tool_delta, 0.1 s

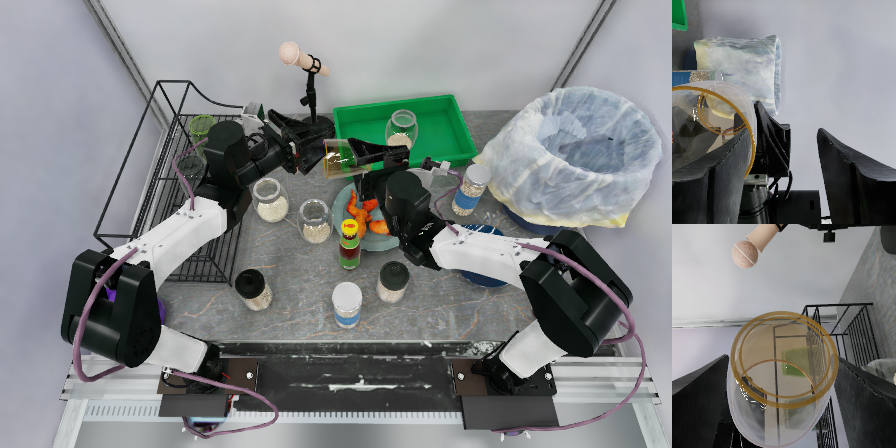R 26 608 512, -24 5 97, 3 100 -5, 75. L -37 546 504, 75 3 66, 5 -100 0, 48. Camera 860, -2 87 50, 100 3 0

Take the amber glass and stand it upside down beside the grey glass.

R527493509503506495459 L543494485505507500499
